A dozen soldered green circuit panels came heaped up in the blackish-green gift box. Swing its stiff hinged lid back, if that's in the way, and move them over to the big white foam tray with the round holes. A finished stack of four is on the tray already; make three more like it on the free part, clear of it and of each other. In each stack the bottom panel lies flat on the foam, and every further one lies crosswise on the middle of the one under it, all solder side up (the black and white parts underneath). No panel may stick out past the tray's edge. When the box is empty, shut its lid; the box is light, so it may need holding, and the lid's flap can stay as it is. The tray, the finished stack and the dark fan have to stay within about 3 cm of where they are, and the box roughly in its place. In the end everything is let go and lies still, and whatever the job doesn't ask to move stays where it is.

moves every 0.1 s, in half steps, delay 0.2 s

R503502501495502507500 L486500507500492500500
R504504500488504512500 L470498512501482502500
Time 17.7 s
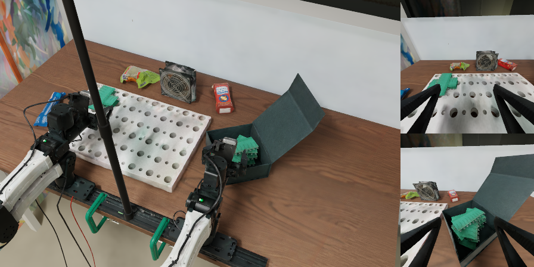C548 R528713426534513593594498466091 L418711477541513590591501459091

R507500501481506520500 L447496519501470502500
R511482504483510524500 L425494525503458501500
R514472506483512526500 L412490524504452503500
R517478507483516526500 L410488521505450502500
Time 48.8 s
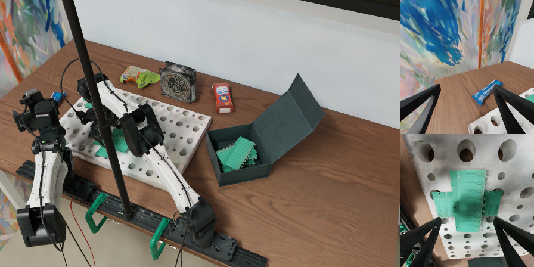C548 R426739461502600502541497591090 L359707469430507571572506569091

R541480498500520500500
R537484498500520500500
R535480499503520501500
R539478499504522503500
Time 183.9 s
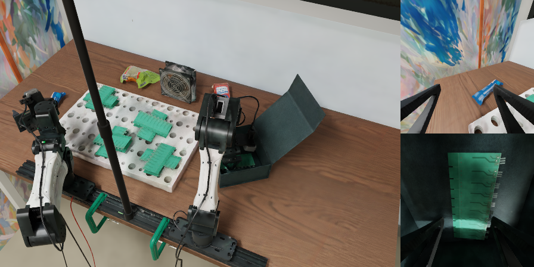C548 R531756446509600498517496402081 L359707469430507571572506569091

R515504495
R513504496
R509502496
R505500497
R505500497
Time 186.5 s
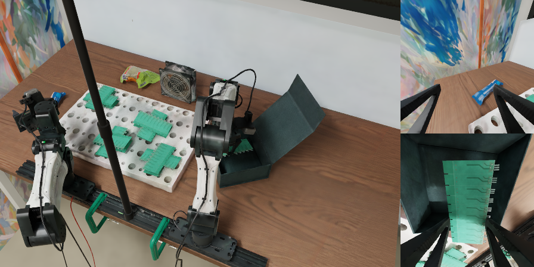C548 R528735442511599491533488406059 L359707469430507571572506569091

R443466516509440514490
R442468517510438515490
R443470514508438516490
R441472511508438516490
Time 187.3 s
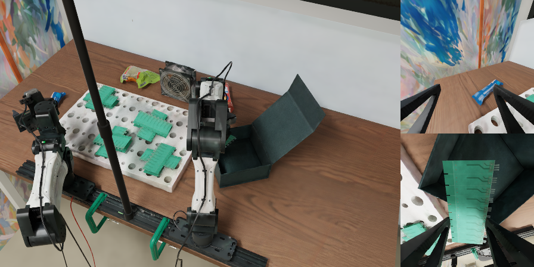C548 R516733443508599494578489438059 L359707469430507571572506569091

R439478498506440517490
R438480501506440517490
R438480501504438518490
R437480499504438518490
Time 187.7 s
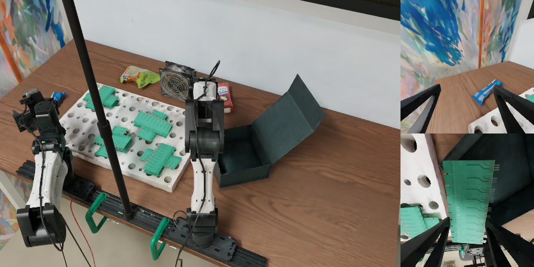C548 R510733443506600494592492461059 L359707469430507571572506569091

R437480499506438517490
R437480497505438520490
R438480496505438520490
R437480499507438519490
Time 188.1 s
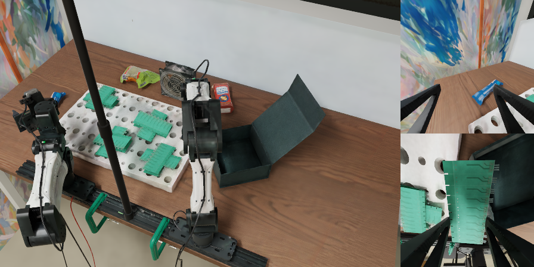C548 R504733442505600494599494489059 L359707469430507571572506569091

R437480497507438519490
R436480495505438520490
R437480497506440522490
R437480497508440521490
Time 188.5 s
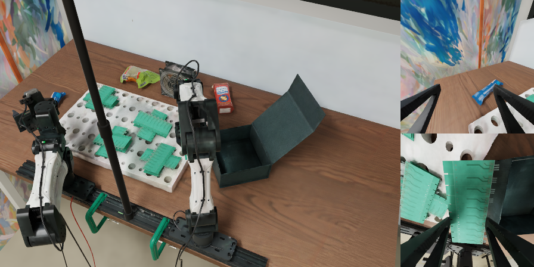C548 R498733442503600494599498517059 L359707469430507571572506569091

R435482498508438521490
R435482498508438521490
R435482498508438521490
R435482498508438521490
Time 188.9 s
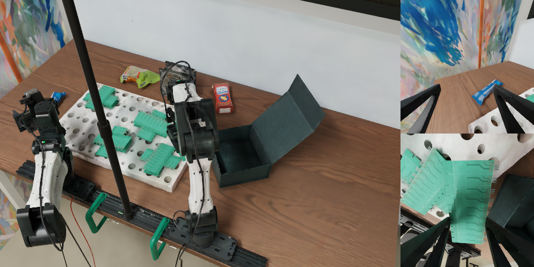C548 R492733441500600494590502543059 L359707469430507571572506569091

R434482496508438521490
R434484496506438522490
R434488496506438522490
R435492498506438522490
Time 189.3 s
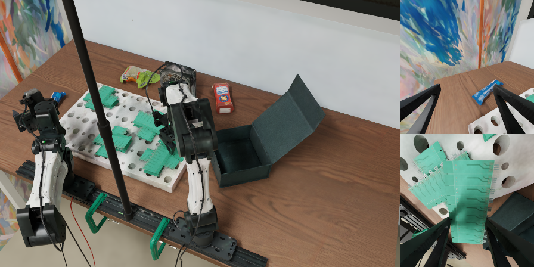C548 R486733441498600494575505566059 L359707469430507571572506569091

R437506497506440522490
R440518495503444521490
R451518490500458518490
R461520488498472514490
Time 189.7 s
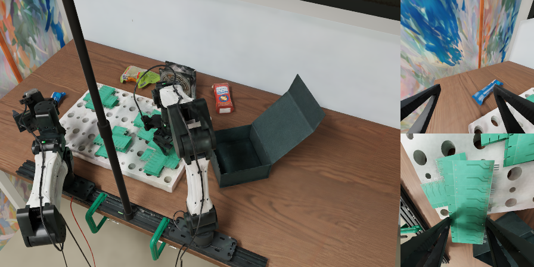C548 R480734441495600497554505584059 L359707469430507571572506569091

R467520491498484514490
R469520491497488512490
R471518490495490513490
R471514490497492512490
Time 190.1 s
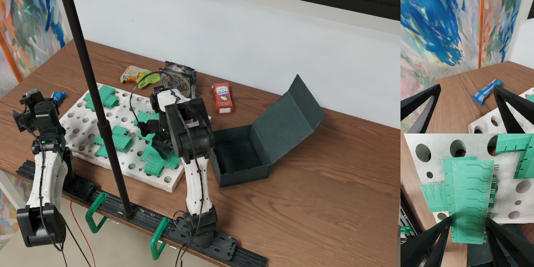C548 R478739441494600497544505589059 L359707469430507571572506569091

R470512492497492512490
R470512492497492512490
R471512494497492512490
R472508491497492512490
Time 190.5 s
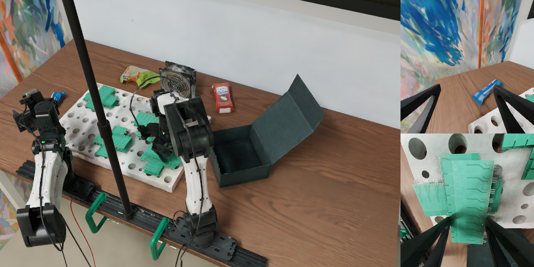C548 R477742441494600497544505590059 L359707469430507571572506569091

R472502491497494512490
R472498493497494512490
R472496493497494512490
R472496493497494512490
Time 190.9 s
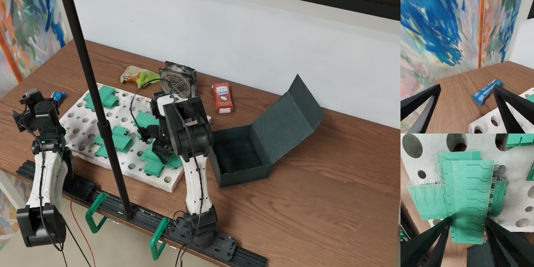C548 R477744441494600497543505590059 L359707469430507571572506569091

R472496493497494512490
R475496494497494512490
R483496497498496510490
R491496500498496505490
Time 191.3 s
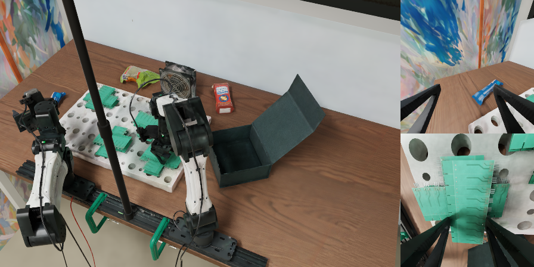C548 R475744440492600496542507590059 L359707469430507571572506569091

R494498501
R497498504
R500496504
R500496504
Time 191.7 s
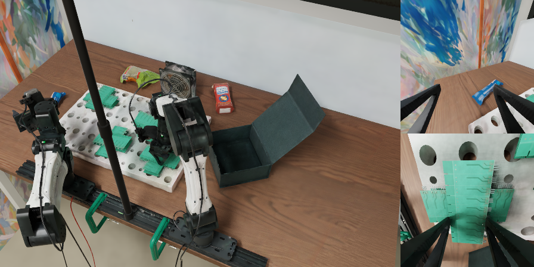C548 R474744439488599494540510591059 L359707469430507571572506569091

R500496504
R500494504
R501496506
R500496504
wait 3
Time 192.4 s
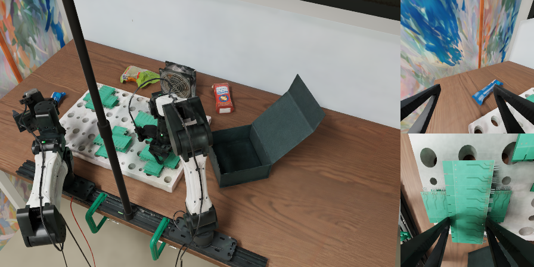C548 R474744440488599495540509591059 L359707469430507571572506569091

R501500502502502499533
R501500502502502499533
R502500499502502499518
hold
hold
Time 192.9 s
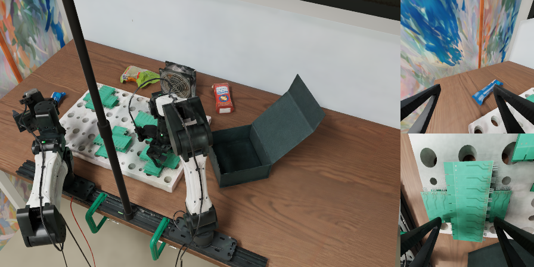C548 R474744440488599495540509591090 L359707469430507571572506569091

hold
R505464502
R509428505
R537400531511510499500
R564390560524518500500
R597398569528524498500
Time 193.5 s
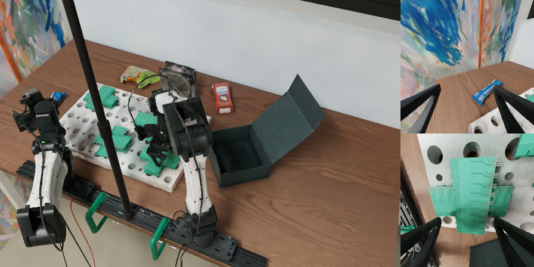C548 R474739439489599492540512591090 L359707469430507571572506569091

R613408564526524494500
R617414555524524491500
R621414549524522491500
R610422536523520491494
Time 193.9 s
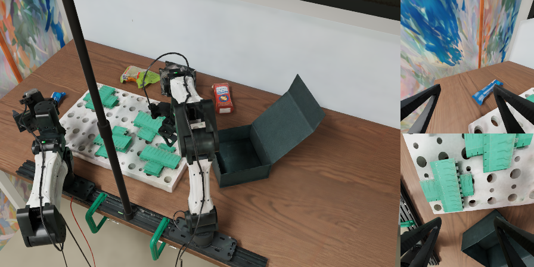C548 R488724449490599505553501585090 L359707469430507571572506569091

R599430526520516490494
R586438518517514490500
R564452514514510491500
R567452510514510491500
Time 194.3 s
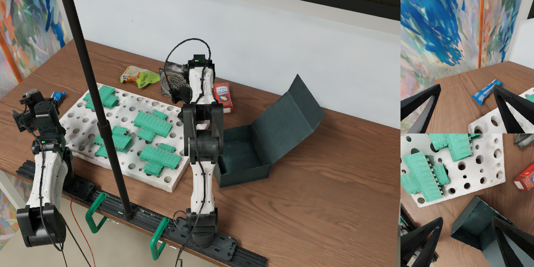C548 R504714455495599516564491577085 L359707469430507571572506569091

R574448507514512491500
R588440507515516490500
R569450505514512491500
R570452502514512491495
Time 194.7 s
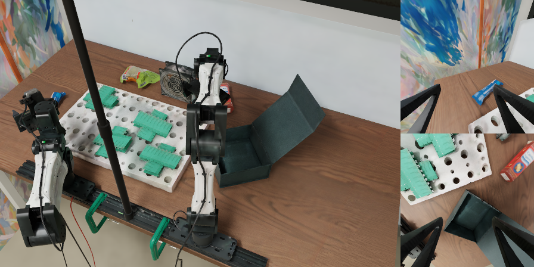C548 R514709457499598521569486571085 L359707469430507571572506569091

R574450498514512491495
R588444498515516489500
R570454498511512490500
R568454494511510490500
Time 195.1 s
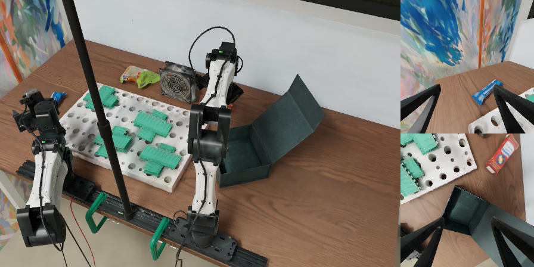C548 R525703459504596526574479564080 L359707469430507571572506569091

R574456493511512490500
R590452493511516490500
R570462493508512489500
R569468491506512490495
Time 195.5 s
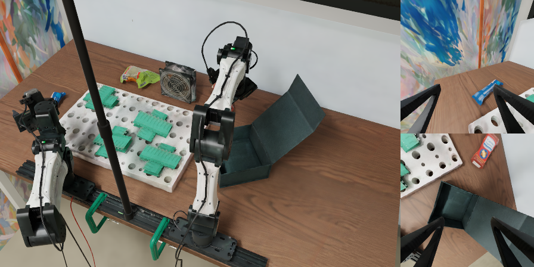C548 R536696459510594532577472557080 L359707469430507571572506569091

R575474491505512491495
R592468489508516489500
R573478491505512491500
R573482490503512492500
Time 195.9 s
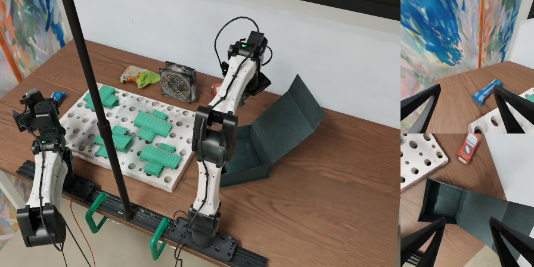C548 R546690458517591537580466549076 L359707469430507571572506569091

R580478491505512491500
R593474486506516490500
R573482490505512491500
R573484490505512491494
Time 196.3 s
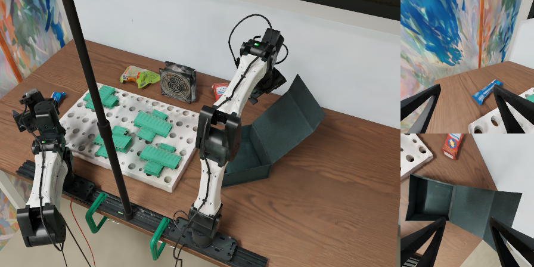C548 R558685457523589539582460541076 L359707469430507571572506569091

R581482488505512491494
R597478485506516488500
R576484488505512491500
R574486489505510491500
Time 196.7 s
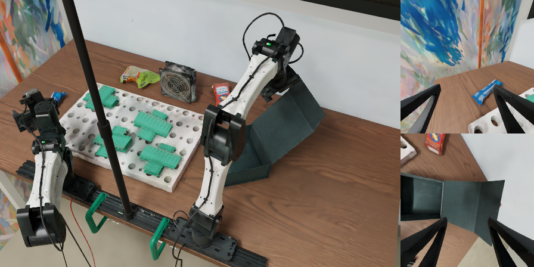C548 R569682455530586541583456533070 L359707469430507571572506569091

R583486487506510490500
R597484485508514489500
R575492486505510493500
R574496489505508493500
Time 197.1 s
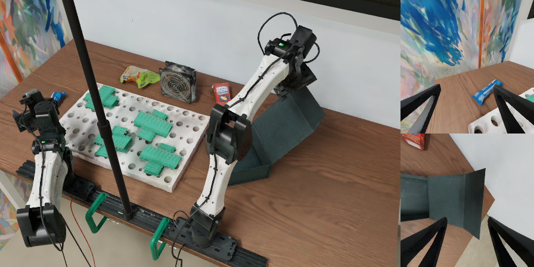C548 R579679454536583542583451526070 L359707469430507571572506569091

R582498492507508492500
R597496489509510491500
R574502489505508496500
R566510495505504496500
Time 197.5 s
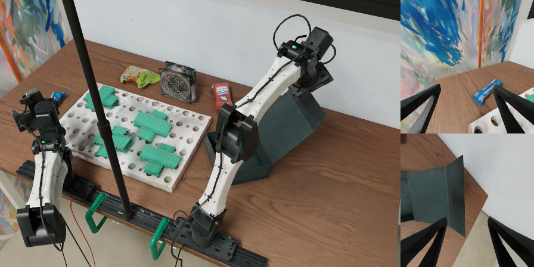C548 R593676452544579543582445517070 L359707469430507571572506569091

R563512501507502497500
R564514500507502497500
R558516497506502499500
R550514498504502498500
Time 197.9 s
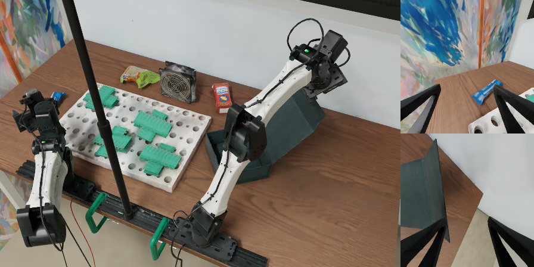C548 R603677451549576543580442512070 L359707469430507571572506569091

R537508498
R529510500
R526514499503500501500
R524518500
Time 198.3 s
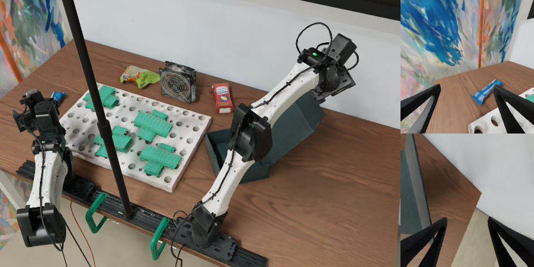C548 R609679451550575543580441510070 L359707469430507571572506569091

R525524497
R523528498502500504500
R522536496499500507500
R518540496497498508500
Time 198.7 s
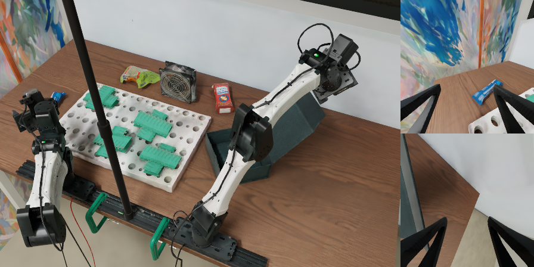C548 R611678452552573545579439508070 L359707469430507571572506569091

R515534495499498507500
R513528494498500505500
R512524492
R512522492
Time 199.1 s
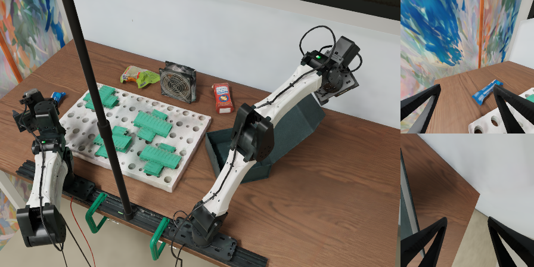C548 R612680453551573545579440508070 L359707469430507571572506569091

R512522492
R510520493
R507518497
R503512501
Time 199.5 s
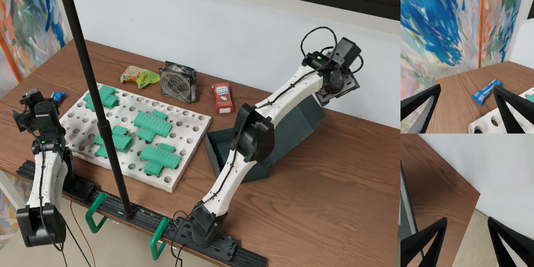C548 R613681452551574545580440508070 L359707469430507571572506569091

R500506500
R500500500
hold
R500496500
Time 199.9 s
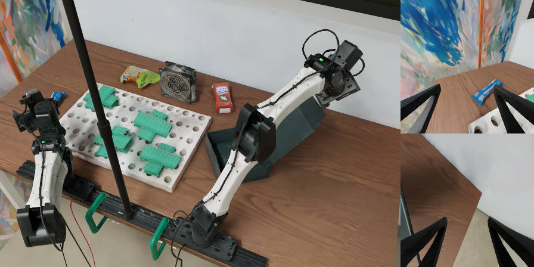C548 R614684452549575544581442509070 L359707469430507571572506569091

R500496500
R500496500
R500496500
R500496500
hold
R500496500
R500496500
hold
R500496500
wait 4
R497498499
R495500498
R492504497
R486508494
R480500492
R478488491
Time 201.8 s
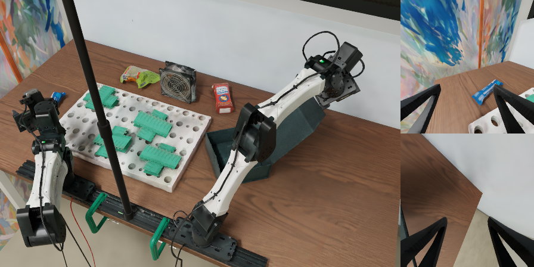C548 R614686452549575544581442509070 L359707469430507571572506569091

R473482491
R472486491
R469492491
R466494490500500500500
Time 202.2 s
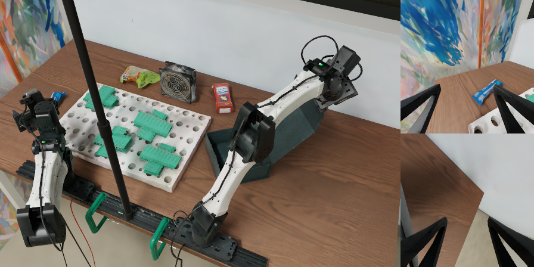C548 R613688451549575544581442509070 L359707469430507571572506569091

R457494489495500509500
R449492491493500512500
R439488494492500515500
R440482500493500512500
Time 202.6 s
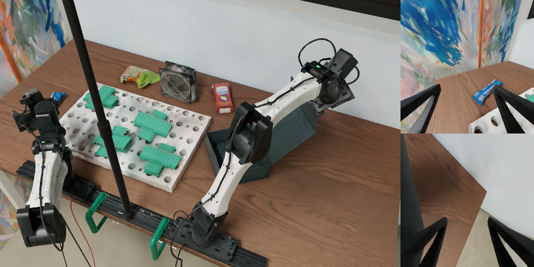C548 R609690449545579542583446511070 L359707469430507571572506569091

R439490498491500513500
R441502497489502514500
R443514496486502513500
R442520495484504512500
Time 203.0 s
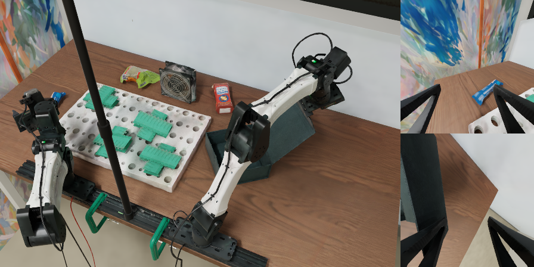C548 R600692447535586536589457516070 L359707469430507571572506569091

R436506491485504511500
R429494485486504513500
R406488481486502518500
R393486485488500521500
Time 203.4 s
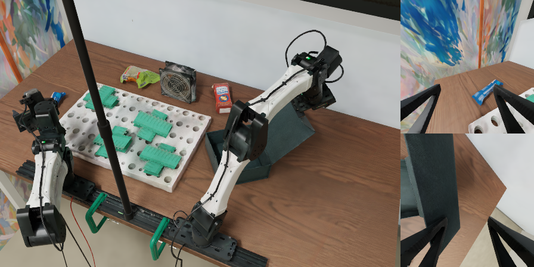C548 R594694446531590529591463518070 L359707469430507571572506569091

R412488491493500517500
R410498492493500517500
R404508489490500520500
R406512489490500520500
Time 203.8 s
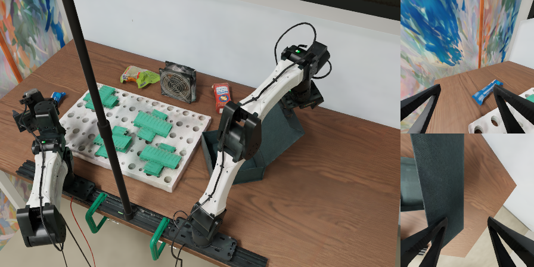C548 R582691443525594523593470520069 L359707469430507571572506569091

R400526486489498523500
R399538484485500525500
R416540487486500522500
R418554486483500524500
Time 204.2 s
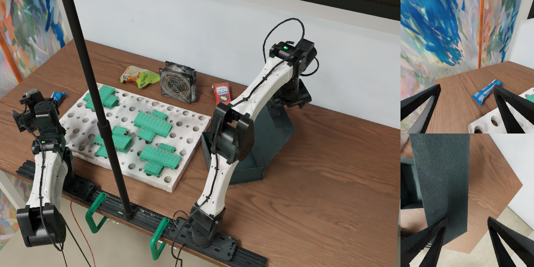C548 R571689441521595522594474521069 L359707469430507571572506569091

R414564483479502526500
R406576481475502527500
R410586479473502526500
R418592477471504523500
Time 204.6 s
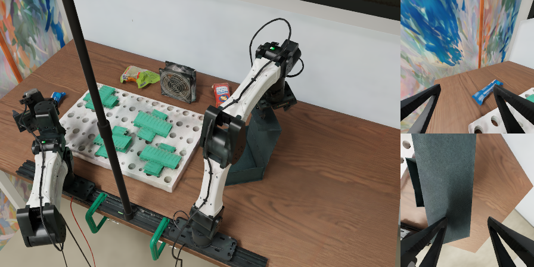C548 R559690439515597520595481523069 L359707469430507571572506569091

R428592475470506516500
R432586475470506512500
R436568473474506506500
R453540476480506501500
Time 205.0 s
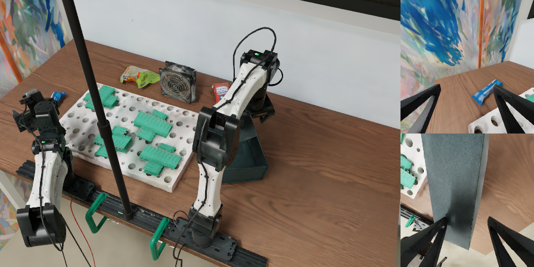C548 R542701437500600509596498527069 L359707469430507571572506569091

R457528474488508494500
R450524475494506492500
R443530474497504493500
R447534477500504496500
